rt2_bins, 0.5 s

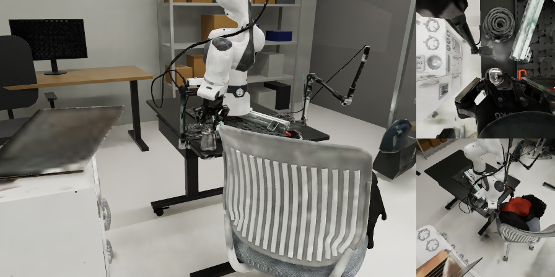R 233 285 218, 2 -31 -95, -100 -3 -1, 44. Camera 662 1463 639, -32 -88 -35, -94 34 0

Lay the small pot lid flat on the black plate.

0 128 128 128 128 128 128 128
